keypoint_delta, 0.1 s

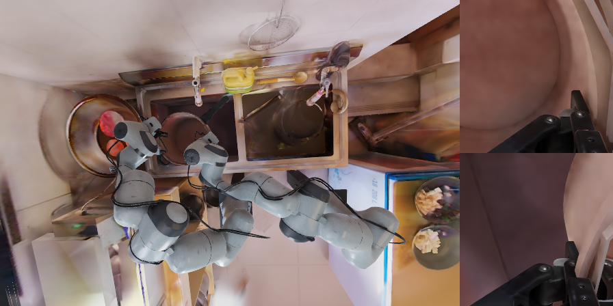R -202 1017 -53, 1 99 14, -99 -1 10, 8. L -474 1015 -17, 5 100 -6, -99 6 15, 9. Camera 1314, -8 99 -12, 100 8 0

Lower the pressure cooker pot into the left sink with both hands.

R506525507497499498512500497 L507524509505500499489501503
